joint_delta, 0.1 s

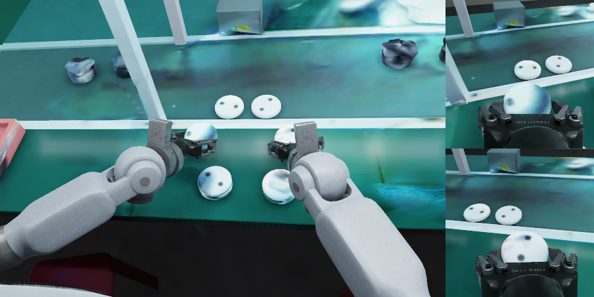R joints -52 53 -2 98 52 -37 23, 603 -214 67, 78 13 -61, 17 -99 0, 83. L joints 37 -64 26 -95 -66 31 -47, 607 18 73, 77 -19 -61, -24 -97 0, 84. Camera 1 -200 855, 58 16 -80, 10 -99 -12

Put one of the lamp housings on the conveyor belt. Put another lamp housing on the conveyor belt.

R600571486360487499503482 L459374454663496450386481
